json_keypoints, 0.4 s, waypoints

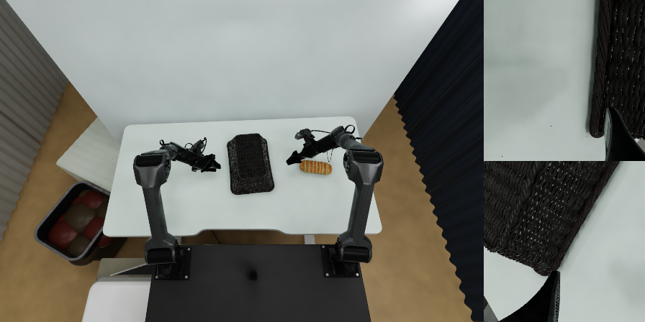R 425 -190 101, -4 62 -79, 54 -65 -53, 99. L 397 163 82, 4 -71 -70, 6 -70 71, 23. Camera -145 36 1144, 47 1 -88, -1 -100 -1
{"right": {"points": [428.9, -263.5, 195.0, 392.5, -150.7, 132.4, 456.5, -228.6, 68.6]}, "left": {"points": [391.5, 249.1, 165.7, 398.1, 148.4, 97.3, 395.3, 178.6, 66.2]}}

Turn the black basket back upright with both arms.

{"right": {"points": [426.6, -242.8, 185.2, 409.8, -129.2, 129.1, 434.2, -189.2, 69.4]}, "left": {"points": [392.0, 242.8, 153.2, 398.2, 143.0, 83.6, 395.4, 172.5, 53.8]}}
